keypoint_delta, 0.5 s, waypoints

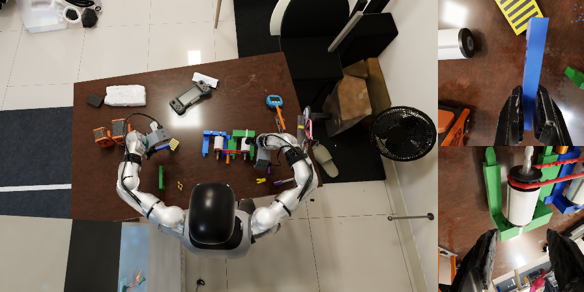R 132 972 332, -33 90 29, -92 -37 10, 50. L -294 1001 307, 16 99 5, 35 -1 -93, 12. Camera 1078, -1 95 31, 100 1 0

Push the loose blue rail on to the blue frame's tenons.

R500500500496498501504502499 L557491484500496482512500462
